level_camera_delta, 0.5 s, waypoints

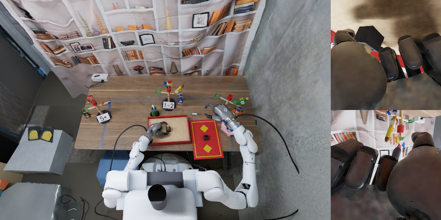R 243 1089 573, -65 65 39, 0 51 -86, 30, tips -38 -144 234, -36 -182 233, -9 -140 134, 11 -142 126, 27 -153 114. L -20 1353 550, 71 71 3, -16 12 98, 58, tips -46 137 230, -46 204 230, -13 148 138, 9 151 137, 24 157 120. Camera 1416, -2 88 47, 100 2 0

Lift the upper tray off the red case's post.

R500500500500500500502t500500500i500500500 L506501503500500500483t503506499i502494500
